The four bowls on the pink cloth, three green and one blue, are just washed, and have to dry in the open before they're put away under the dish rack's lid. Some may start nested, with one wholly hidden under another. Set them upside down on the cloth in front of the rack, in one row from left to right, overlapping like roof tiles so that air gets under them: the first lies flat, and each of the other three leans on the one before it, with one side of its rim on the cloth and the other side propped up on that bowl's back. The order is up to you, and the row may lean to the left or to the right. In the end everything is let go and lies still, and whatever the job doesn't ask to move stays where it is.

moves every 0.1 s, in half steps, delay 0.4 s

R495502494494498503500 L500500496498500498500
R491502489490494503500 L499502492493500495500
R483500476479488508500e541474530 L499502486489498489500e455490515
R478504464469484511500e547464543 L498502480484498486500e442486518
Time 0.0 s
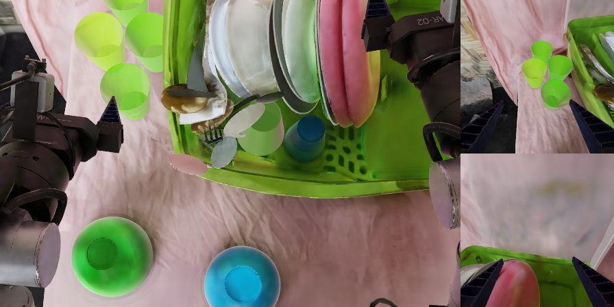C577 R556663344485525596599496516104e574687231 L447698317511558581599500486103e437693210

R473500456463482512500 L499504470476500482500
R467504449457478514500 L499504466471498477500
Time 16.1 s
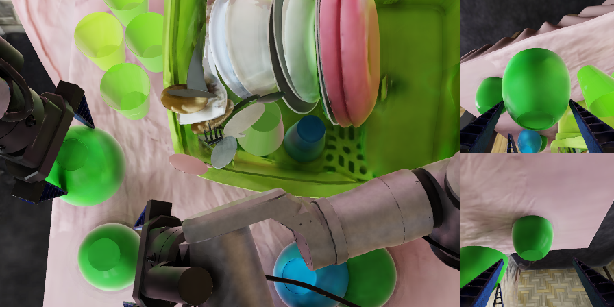C577 R463718259459591505489500401103e561652270 L444717297519598493533500594102e396646247

R496504500
hold
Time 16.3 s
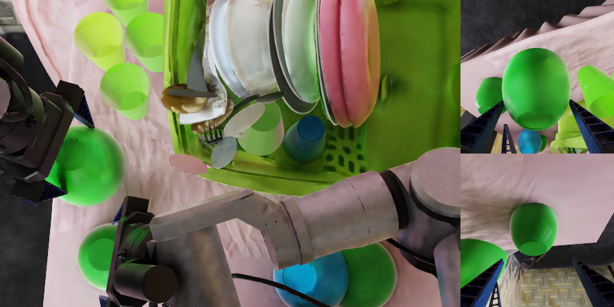C577 R456720261459591506487500401103e554653270 L444717297519598493533500594102e396646247

hold
hold
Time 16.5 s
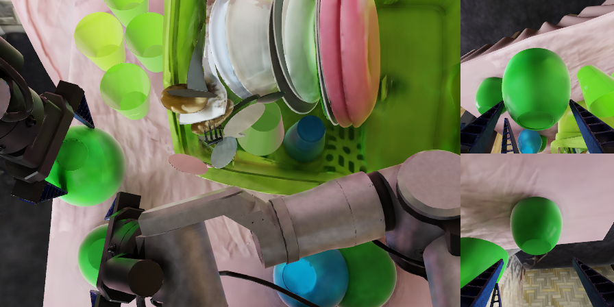C577 R453721262459591507485500401103e551654269 L444717297519598493533500594102e396646247

hold
hold
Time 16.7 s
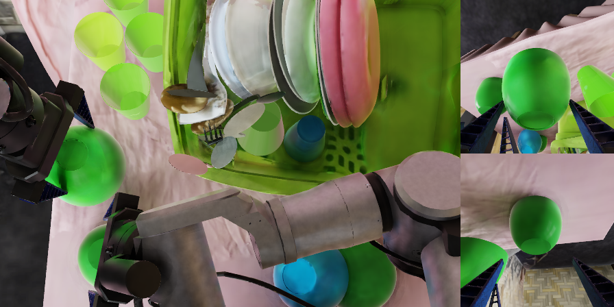C577 R453721262459591507484501401103e551654269 L444717297519598493533500594102e396646247

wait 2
R500522500
R498540502
R502546500
R502528500
R502522498
R500522498
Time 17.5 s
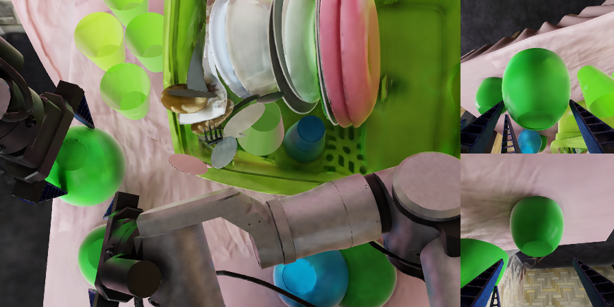C577 R453724263459591507485501401103e551655268 L444717297519598493533500594102e396646247

R500522498
R500518500
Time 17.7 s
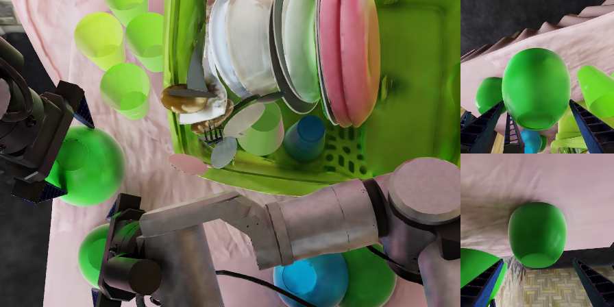C577 R453728263459591507484501401103e551657268 L444717297519598493533500594102e396646247

R500516498
R502516498
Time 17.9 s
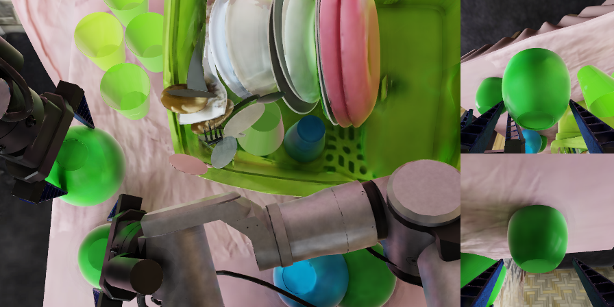C577 R453729263459591507484501401103e551658267 L444717297519598493533500594102e396646247

R502516498
R500514500
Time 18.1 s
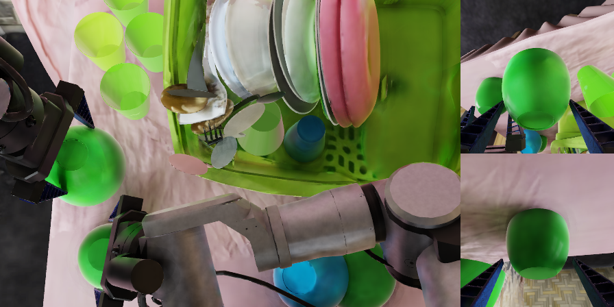C577 R453731263459591507484501401103e551659266 L444717297519598493533500594102e396646247

R500508498
R500504498
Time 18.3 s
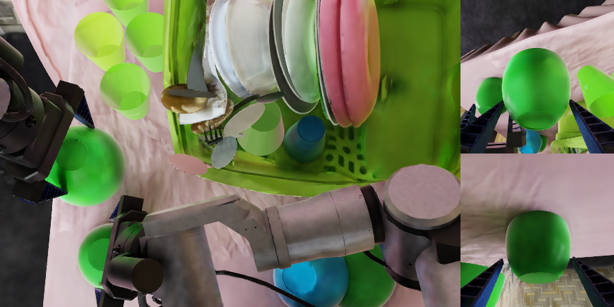C577 R453733263459591507484501401103e551659266 L444717297519598493533500594102e396646247

hold
hold
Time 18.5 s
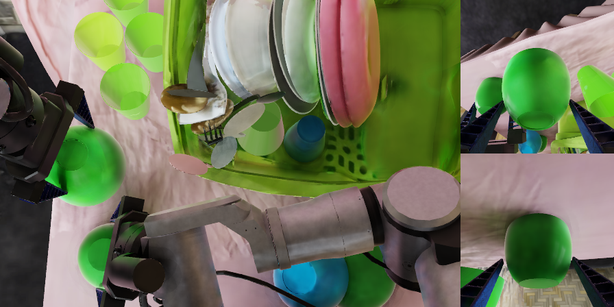C577 R453734263459591507484501401103e551660266 L444717297519598493533500594102e396646247

hold
hold
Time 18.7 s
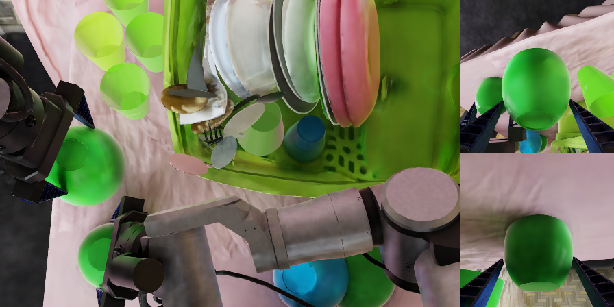C577 R453735263460591507484501401103e550660266 L444717297519598493533500594102e396646247

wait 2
R500500500500500500460
R500500500500500500460
R500500500500500500460
R500500500500500500460
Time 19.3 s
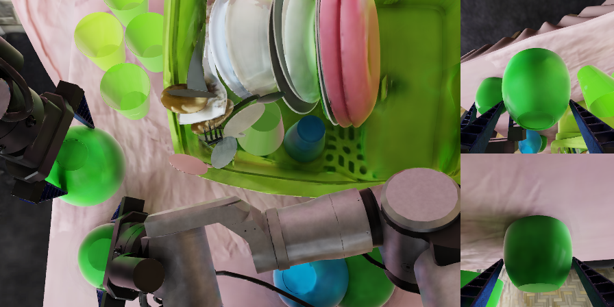C577 R453735263460591507484501401103e550660265 L444717297519598493533500594102e396646247

R500500500500500500460
hold
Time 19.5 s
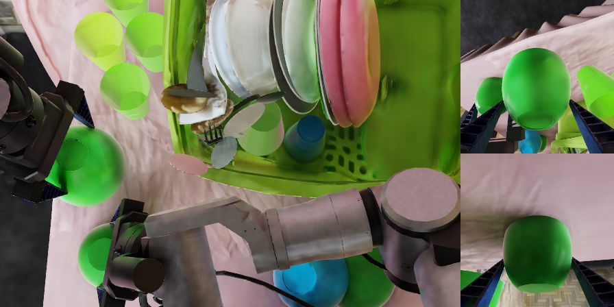C577 R453735263460591507484501401098e550660265 L444717297519598493533500594102e396646247

hold
R504488500500498500490
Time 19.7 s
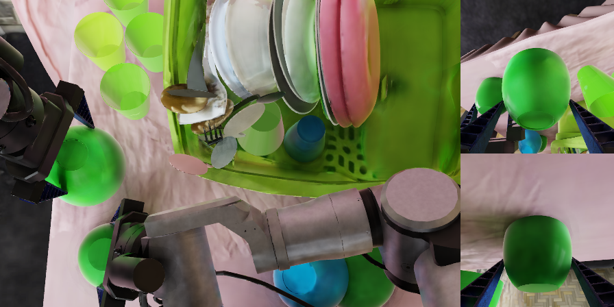C577 R453735263460591507484501401098e550660265 L444717297519598493533500594102e396646247

R506478499502496500490
R524466498506484499490
R542460494510474499490
R566468493518462498460
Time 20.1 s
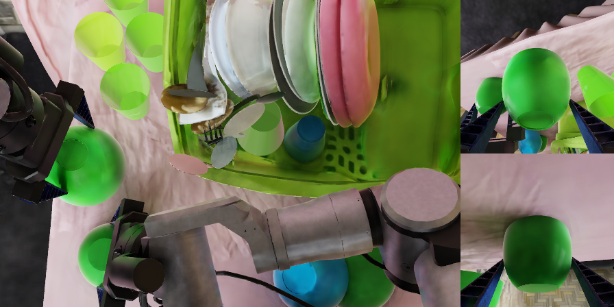C577 R453735263460591507485501401098e551660266 L444717297519598493533500594102e396646247

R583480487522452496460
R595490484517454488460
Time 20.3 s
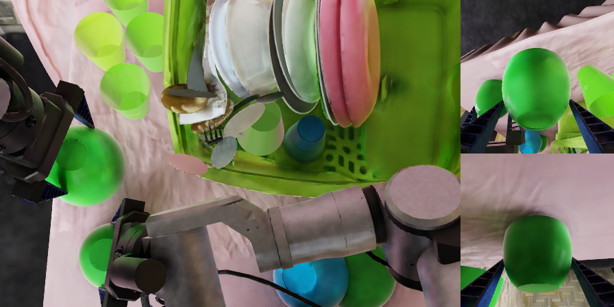C577 R454733263460591507488502401097e552659267 L444717297519598493533500594102e396646247

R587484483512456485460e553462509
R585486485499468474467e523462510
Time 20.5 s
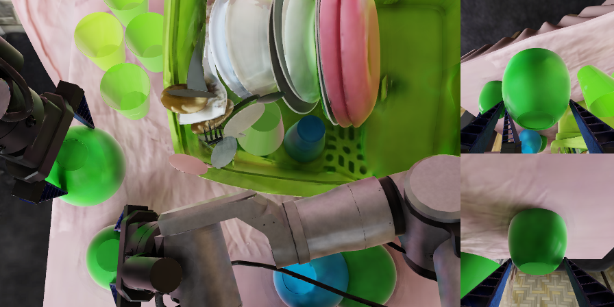C577 R459728262459591507499507400070e557655269 L444717297519598493533500594102e396646247

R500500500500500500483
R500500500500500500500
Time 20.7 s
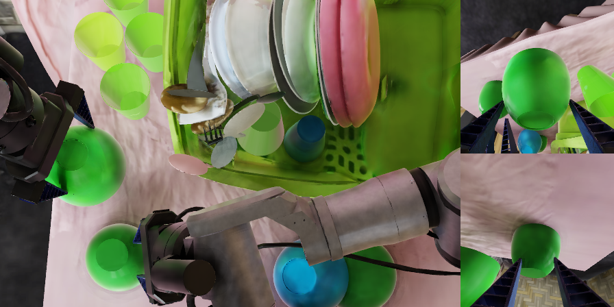C577 R468727261460592506517514402041e564651270 L444717297519598493533500594102e396646247

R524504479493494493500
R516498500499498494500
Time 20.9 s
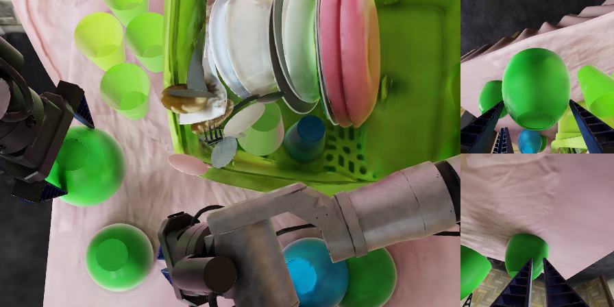C577 R478726259467594503533514407010e568647271 L444717297519598493533500594102e396646247

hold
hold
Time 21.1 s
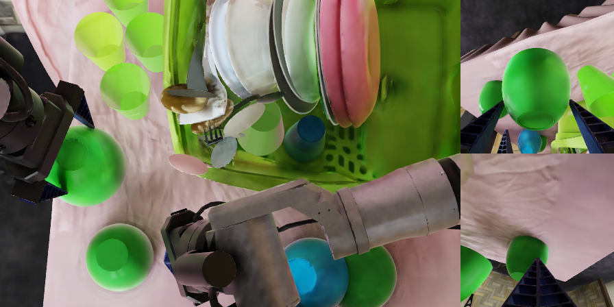C577 R478726259467594503533515407000e569646272 L444717297519598493533500594102e396646247

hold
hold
